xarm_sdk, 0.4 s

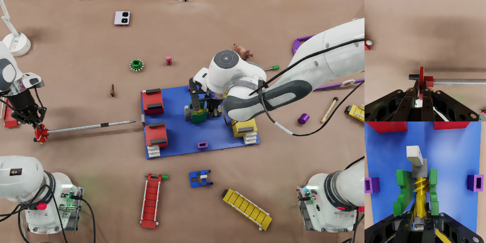R 322 -90 66, -3 4 -100, 99 14 -2, 21. L 237 602 83, -50 -7 -86, 14 -99 0, 8. Camera -94 15 1027, 35 1 -94, 1 -100 -1
right.set_servo_cartesian([322.0, -90.4, 66.4, -178.7, -2.7, 98.1])
right.set_gripper_position(210)
left.set_servo_cartesian([237.4, 602.1, 82.9, 179.8, 30.2, 8.0])
left.set_gripper_position(85)

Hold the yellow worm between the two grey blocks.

right.set_servo_cartesian([321.9, -90.5, 64.7, -179.0, -4.3, 98.9])
right.set_gripper_position(0)
left.set_servo_cartesian([239.1, 596.4, 82.9, 179.8, 30.2, 8.0])
left.set_gripper_position(0)
